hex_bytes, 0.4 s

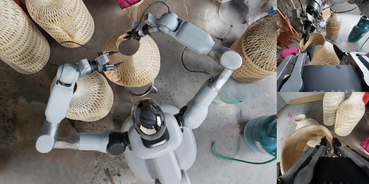R -162 1200 525, -82 57 2, 11 14 98, 14. L -180 1133 380, 76 50 43, 42 13 -90, 58. Camera 1963, -7 98 16, 100 7 0

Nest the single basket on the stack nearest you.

82B7A17E37FB801801FFF88E80985B79276D83B613
